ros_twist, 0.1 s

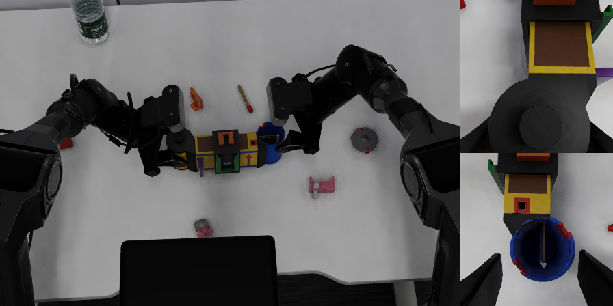R 373 -101 81, -2 51 -86, 100 5 1, 58. L 370 80 40, 1 -61 -79, -100 -2 0, 49. Camera -193 17 1144, 45 -2 -89, -5 -100 0

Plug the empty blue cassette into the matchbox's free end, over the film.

right_twist: {linear: {x: -0.003, y: 0.002, z: 0.001}, angular: {x: 0.00, y: 0.00, z: 0.00}}
right_gripper: {position: 0.057}
left_twist: {linear: {x: 0.000, y: 0.000, z: 0.000}, angular: {x: 0.00, y: 0.00, z: 0.00}}
left_gripper: {position: 0.037}
